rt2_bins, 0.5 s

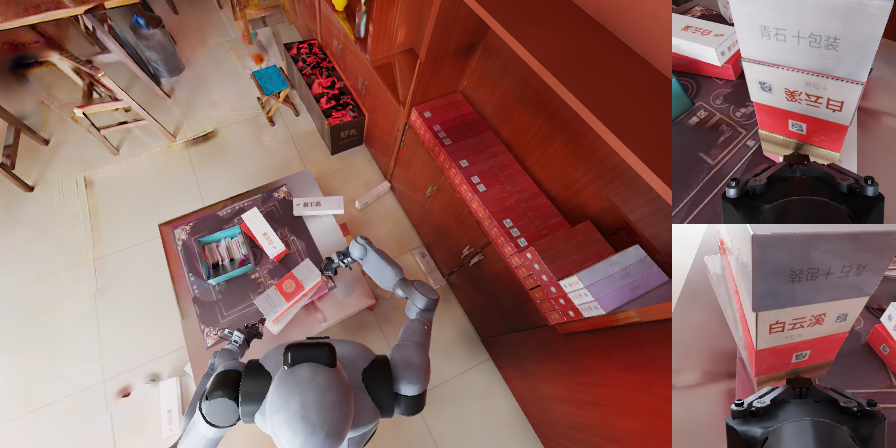R 446 33 118, -16 69 -71, 93 34 13, 0. L 256 259 121, 61 -34 -71, -49 -87 0, 0. Camera 40 -42 1551, 42 -2 -91, -4 -100 0

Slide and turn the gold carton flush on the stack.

0 126 132 128 127 128 133 255 122 130 128 128 128 133 255
